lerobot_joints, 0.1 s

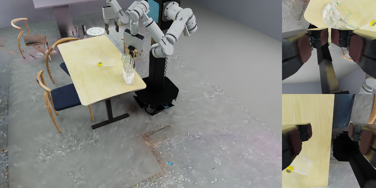R joints 152 -109 -63 -99 121 -142 -143, 353 -433 169, -1 0 -100, -100 -2 1, 101. L joints -150 -64 113 -99 -87 128 -96, 441 339 295, -14 -37 -92, 57 -79 23, 17. Camera 1020 1642 1186, -33 -66 -67, -90 44 0
{"right_j1.pos": 152.5, "right_j2.pos": -108.5, "right_j3.pos": -63.2, "right_j4.pos": -98.9, "right_j5.pos": 121.2, "right_j6.pos": -142.0, "right_j7.pos": -142.9, "right_grip.pos": 100, "left_j1.pos": -150.1, "left_j2.pos": -63.6, "left_j3.pos": 113.4, "left_j4.pos": -98.9, "left_j5.pos": -87.2, "left_j6.pos": 128.1, "left_j7.pos": -96.2, "left_grip.pos": 16}

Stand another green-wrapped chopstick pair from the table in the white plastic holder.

{"right_j1.pos": 152.5, "right_j2.pos": -108.5, "right_j3.pos": -63.2, "right_j4.pos": -98.9, "right_j5.pos": 121.2, "right_j6.pos": -142.0, "right_j7.pos": -142.9, "right_grip.pos": 100, "left_j1.pos": -146.4, "left_j2.pos": -63.7, "left_j3.pos": 113.8, "left_j4.pos": -101.5, "left_j5.pos": -85.1, "left_j6.pos": 126.4, "left_j7.pos": -95.6, "left_grip.pos": 16}
